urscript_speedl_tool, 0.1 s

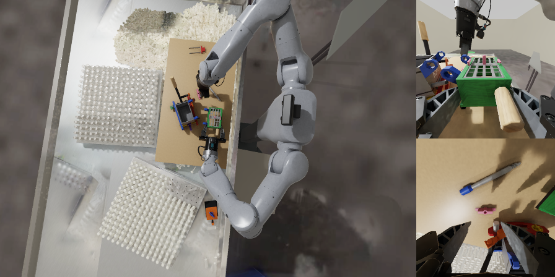R -46 1012 330, -26 96 -6, 25 1 -97, 60. L 32 1026 143, 10 26 96, 99 0 -10, 70. Camera 1167, 0 100 7, 100 0 0

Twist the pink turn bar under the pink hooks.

speedl(in_tool([0.011, -0.012, 0.013, 0.01, 0.03, -0.02]), a=5) # right
rq_move(69) # right
speedl(in_tool([0.000, 0.000, 0.000, 0.00, 0.00, 0.00]), a=5) # left
rq_move(165) # left
